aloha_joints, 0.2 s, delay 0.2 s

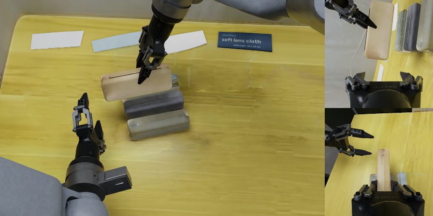R joints 34 75 -103 56 73 -20 -68, 543 -38 181, -24 43 -87, 96 -4 -29, 31. L joints -29 -68 121 -121 -78 27 -78, 500 83 155, 90 -17 -41, -43 -12 -90, 87. Camera 96 21 1005, 39 -10 -91, -25 -97 0
[-0.504, -1.190, 2.118, -2.117, -1.365, 0.464, -1.369, 0.86, 0.602, 1.310, -1.797, 0.978, 1.268, -0.348, -1.193, 0.31]

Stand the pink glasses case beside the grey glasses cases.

[-0.490, -1.136, 2.121, -2.222, -1.459, 0.392, -1.408, 0.87, 0.689, 1.163, -1.776, 1.295, 1.244, -0.387, -0.973, 0.00]
